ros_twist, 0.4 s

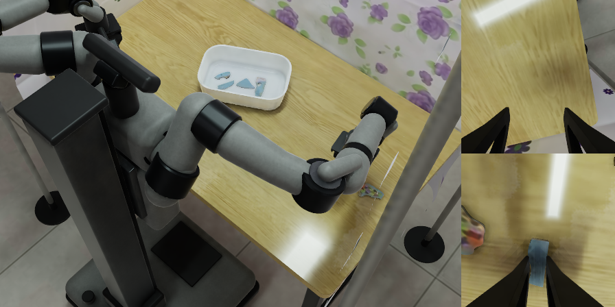R 420 -346 12, 1 0 -100, -14 99 -1, 15. L 198 310 146, 0 0 -100, -94 34 0, 50. Base. Camera -359 -639 1260, 41 37 -84, 67 -74 0

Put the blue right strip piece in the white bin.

right_twist: {linear: {x: -0.014, y: 0.070, z: 0.026}, angular: {x: 0.04, y: 0.05, z: -0.05}}
right_gripper: {position: 0.010}
left_twist: {linear: {x: 0.000, y: 0.000, z: 0.000}, angular: {x: 0.00, y: 0.00, z: 0.00}}
left_gripper: {position: 0.050}
cmd_vel: {linear: {x: 0.000, y: 0.000}, angular: {z: 0.000}}
